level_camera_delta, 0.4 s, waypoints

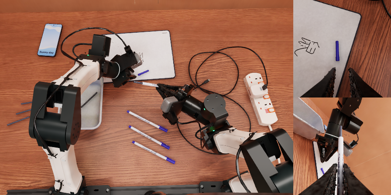R 43 737 311, -82 7 57, 29 -81 51, 8. L -55 855 418, 62 76 22, 37 -3 -93, 19. Camera 905, 0 93 35, 100 0 0

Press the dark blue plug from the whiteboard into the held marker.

R499499500479501516492 L504509513501496503501
